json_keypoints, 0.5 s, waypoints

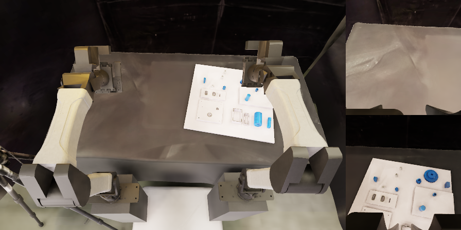R 353 -261 202, 72 -2 -69, -3 -100 0, 20. L 333 248 212, 72 0 -69, 0 -100 0, 73. Camera -145 14 821, 51 0 -86, -1 -100 -1
{"right": {"points": [266.8, -258.2, 284.9, 353.6, -240.9, 201.6, 352.4, -280.8, 201.5]}, "left": {"points": [246.9, 247.6, 295.3, 333.4, 201.2, 212.1, 333.2, 294.3, 211.9]}}

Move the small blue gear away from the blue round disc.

{"right": {"points": [401.0, -306.5, 161.0, 489.0, -294.0, 76.5, 481.6, -343.5, 76.3]}}
